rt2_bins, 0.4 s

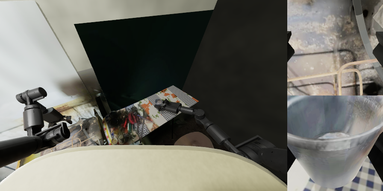R 661 -124 44, 55 72 -41, 79 -61 0, 59. L 473 622 3, 4 -6 -100, 40 -91 7, 75. Base. Camera 115 -1 733, 68 0 -73, 0 -100 0

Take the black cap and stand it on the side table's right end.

0 127 129 124 128 128 128 79 128 128 124 128 128 128 0 128 128 128
